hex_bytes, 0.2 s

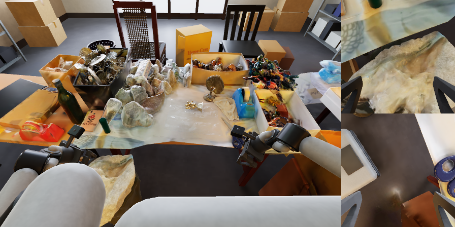R 289 613 365, -28 94 19, 52 -1 85, 89. L -357 608 367, 23 81 54, 92 0 -39, 89. Base. Camera 695, -1 72 70, 100 1 0

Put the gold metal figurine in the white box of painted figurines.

8008008008008008000278008008008008008000218797DE823
